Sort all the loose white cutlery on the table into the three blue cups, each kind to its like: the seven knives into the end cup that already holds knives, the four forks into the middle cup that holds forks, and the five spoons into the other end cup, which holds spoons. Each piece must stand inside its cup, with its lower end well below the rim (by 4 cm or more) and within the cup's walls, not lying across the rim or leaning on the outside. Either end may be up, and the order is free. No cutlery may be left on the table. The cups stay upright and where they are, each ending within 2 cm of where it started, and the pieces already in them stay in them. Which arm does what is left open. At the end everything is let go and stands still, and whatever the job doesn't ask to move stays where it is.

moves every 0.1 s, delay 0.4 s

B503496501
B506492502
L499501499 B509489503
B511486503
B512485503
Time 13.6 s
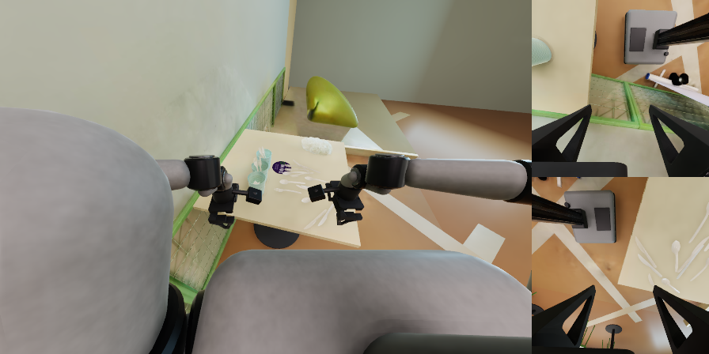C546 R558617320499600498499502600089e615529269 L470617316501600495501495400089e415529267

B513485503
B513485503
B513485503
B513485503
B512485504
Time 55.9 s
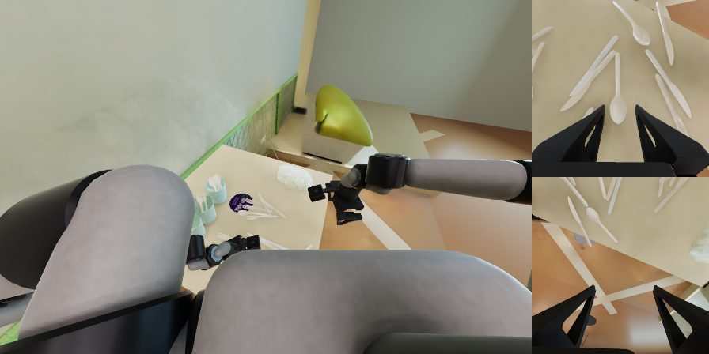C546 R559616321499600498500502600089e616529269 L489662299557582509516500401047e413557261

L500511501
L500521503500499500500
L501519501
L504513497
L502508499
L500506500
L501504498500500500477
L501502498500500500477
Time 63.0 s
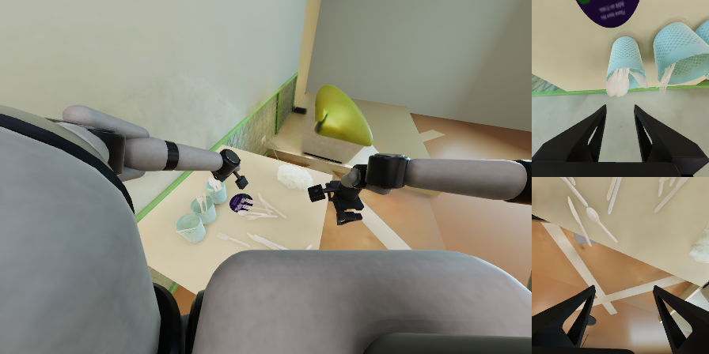C546 R559616321499600498500502600089e616529269 L450626373448580531449500414043e437534296

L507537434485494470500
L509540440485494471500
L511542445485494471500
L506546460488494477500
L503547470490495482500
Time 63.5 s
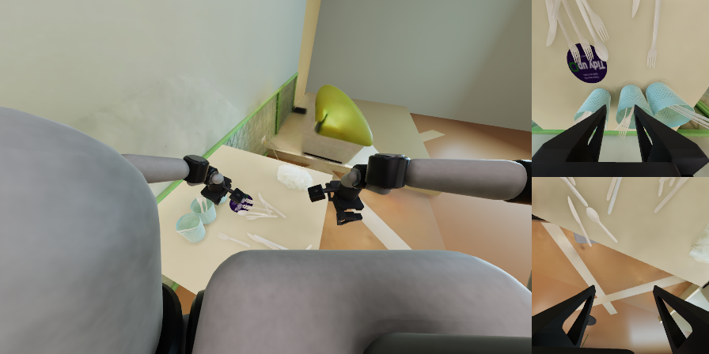C546 R559616321499600498500502600089e616529269 L455636343496600506457504410043e421531280

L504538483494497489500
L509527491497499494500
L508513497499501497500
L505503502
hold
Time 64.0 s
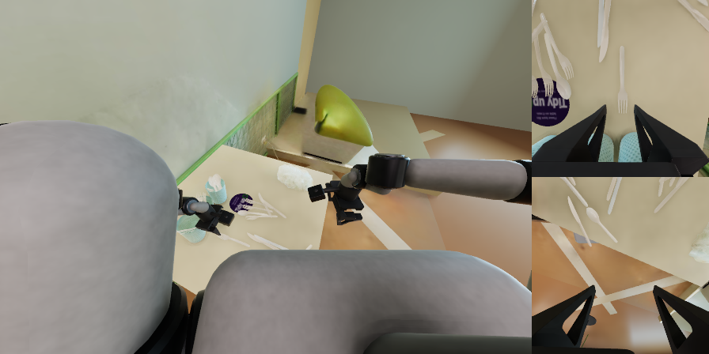C546 R559616321499600498500502600089e616529269 L458657322536593488466501406043e417543275

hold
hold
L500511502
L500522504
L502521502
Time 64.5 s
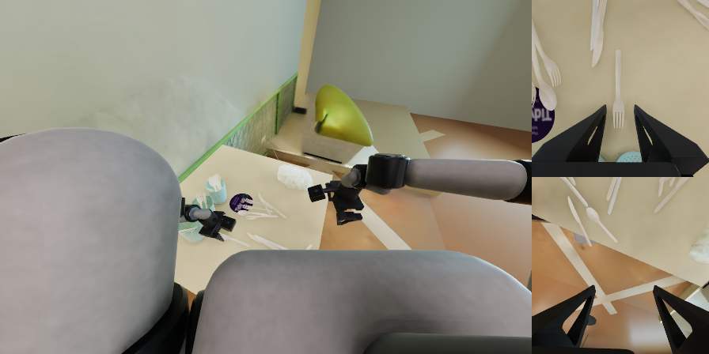C546 R559616321499600498500502600089e616529269 L460662320540591486466500406043e419549276

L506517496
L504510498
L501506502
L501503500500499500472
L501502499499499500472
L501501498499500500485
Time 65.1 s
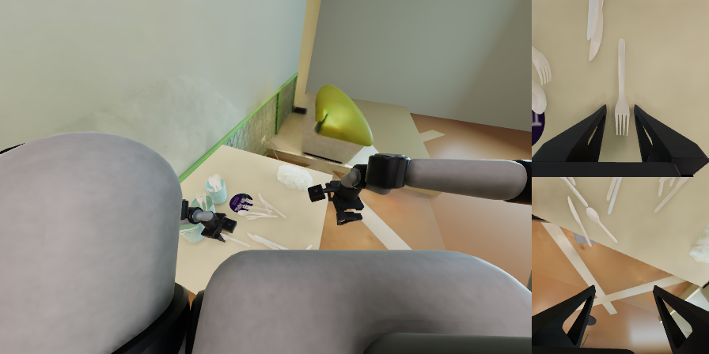C546 R559616321499600498500502600089e616529269 L460669322539591486466500406043e421554278

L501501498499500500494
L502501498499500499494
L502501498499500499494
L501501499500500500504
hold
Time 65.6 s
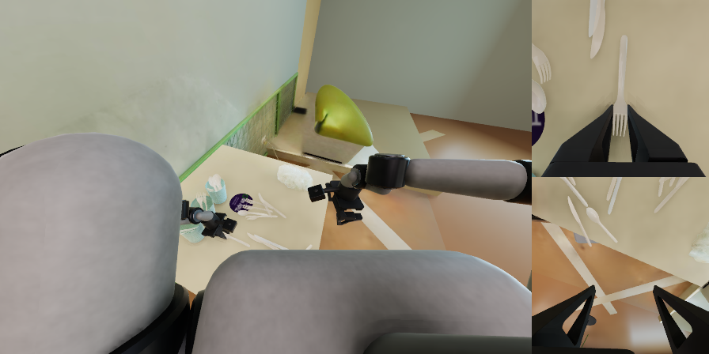C546 R559616321499600498500502600089e616529269 L460670323539591487467501406021e421555278

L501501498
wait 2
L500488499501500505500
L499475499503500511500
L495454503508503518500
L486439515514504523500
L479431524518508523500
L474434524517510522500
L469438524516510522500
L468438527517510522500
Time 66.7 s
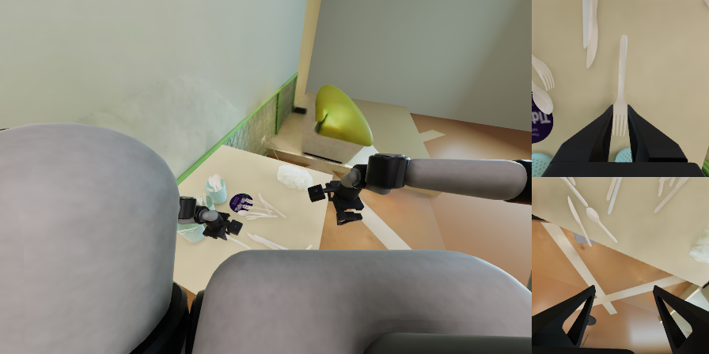C546 R559616321499600498500502600089e616529269 L461660320523597491464500407021e419544275

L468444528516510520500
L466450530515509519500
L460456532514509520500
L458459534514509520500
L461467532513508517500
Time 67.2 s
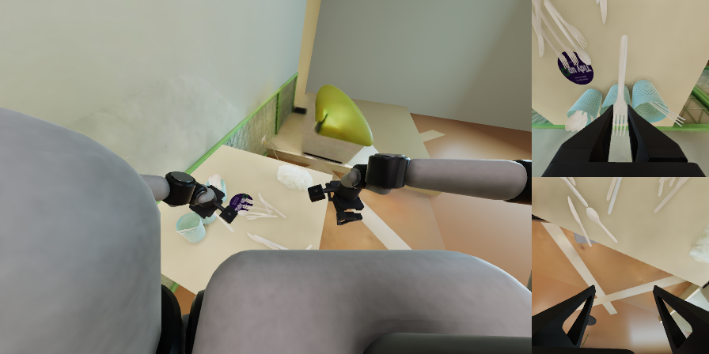C546 R559616321499600498500502600089e616529269 L450629332487597520445509417021e417522267

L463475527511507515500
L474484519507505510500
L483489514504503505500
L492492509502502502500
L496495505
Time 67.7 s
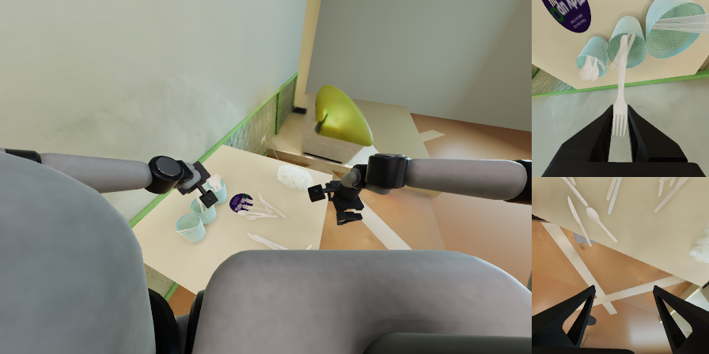C546 R559616321499600498500502600089e616529269 L432610348463581546430508429021e418515262

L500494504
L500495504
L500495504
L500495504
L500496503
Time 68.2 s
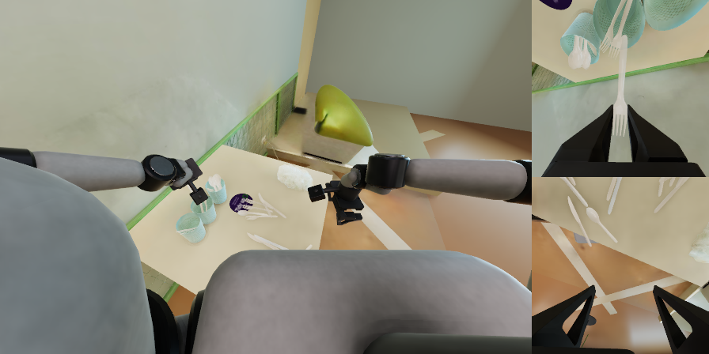C546 R559616321499600498500502600089e616529269 L426608351459577549427505432021e418514262

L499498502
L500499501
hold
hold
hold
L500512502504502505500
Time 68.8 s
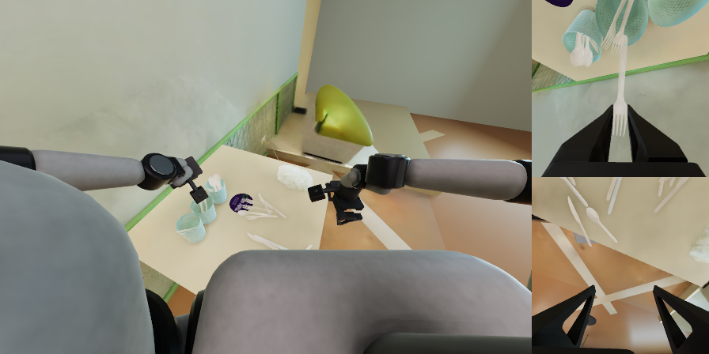C546 R559616321499600498500502600089e616529269 L426607353459576551427506432021e419515263

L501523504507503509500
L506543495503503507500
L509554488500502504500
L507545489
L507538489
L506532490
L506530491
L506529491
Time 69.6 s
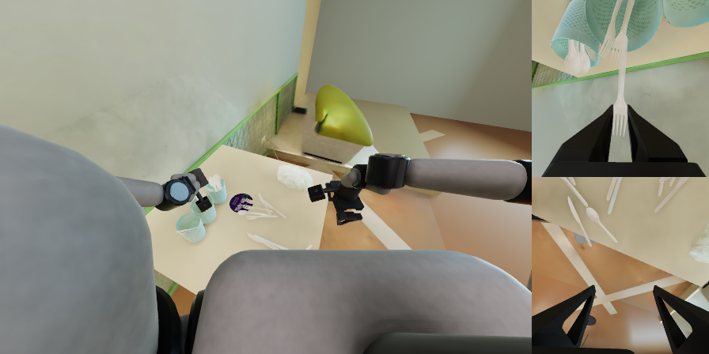C546 R559616321499600498500502600089e616529269 L427619354454566560423504436021e419523271

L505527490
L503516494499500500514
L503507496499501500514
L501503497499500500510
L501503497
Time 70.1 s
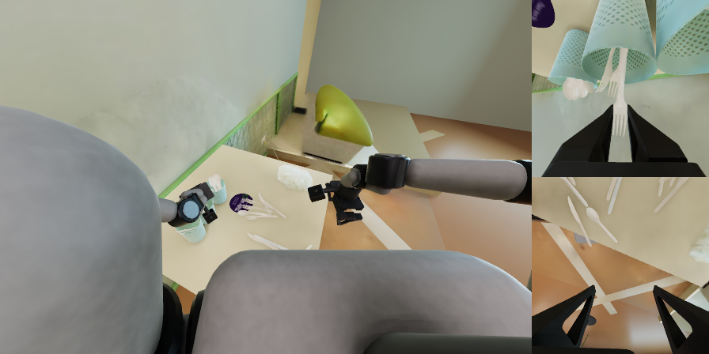C546 R559616321499600498500502600089e616529269 L429633351453566559424504436021e421532276

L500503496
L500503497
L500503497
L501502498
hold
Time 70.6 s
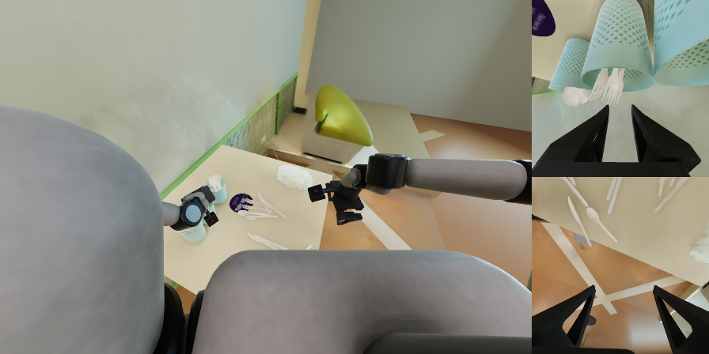C546 R559616321499600498500502600089e616529269 L429635350454566559423503436034e421534277

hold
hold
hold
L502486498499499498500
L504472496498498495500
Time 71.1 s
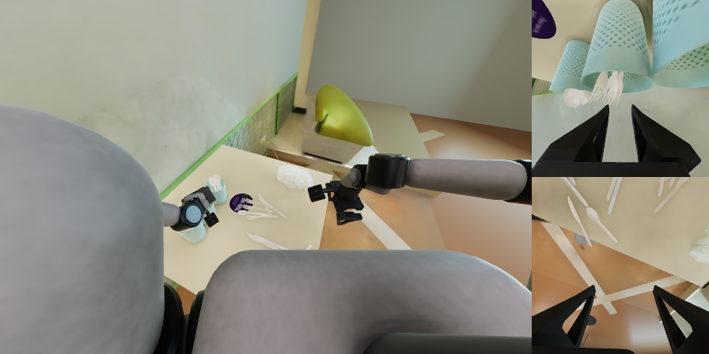C546 R559616321499600498500502600089e616529269 L430636350454566559423503436034e421533277

L511467497495494489511
L514471499492490485511
L529489504490488480506
L537505506488486478500
L544522504484485474493
L550533500482485471493
L548537501482484470500
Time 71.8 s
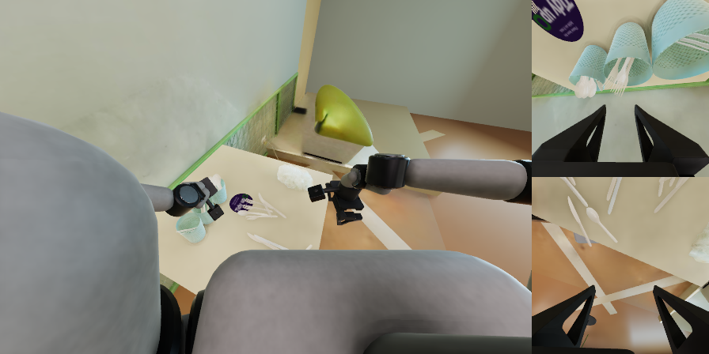C546 R559616321499600498500502600089e616529269 L437626348463580548431510429044e419526273

L547538500482484470500
L544542498483484470500
L542544497483485470500
L531547496485487475500
L522546496488489480500
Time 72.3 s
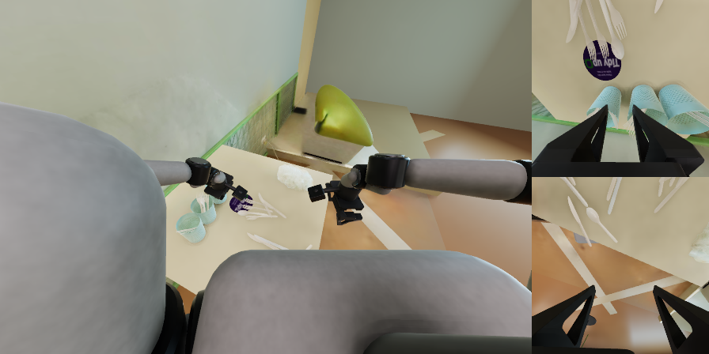C546 R559616321499600498500502600089e616529269 L459636352499599517462515409038e421536280

L514536495492494488500
L508526495496498494500
L505511498
L502502502
L498498503
